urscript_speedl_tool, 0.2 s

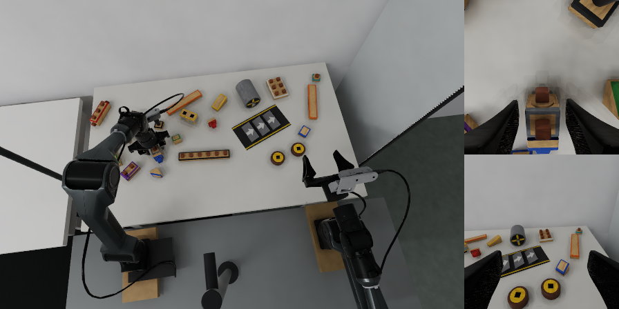R 247 706 266, -20 13 97, 98 8 19, 94. L -306 882 374, 0 100 2, 91 0 42, 53. Camera 908, -2 93 37, 100 2 0

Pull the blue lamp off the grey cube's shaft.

speedl(in_tool([0.000, 0.000, 0.000, 0.00, 0.00, 0.00]), a=5) # right
rq_move(0) # right
speedl(in_tool([0.001, 0.002, 0.004, 0.03, -0.02, -0.01]), a=5) # left
rq_move(221) # left
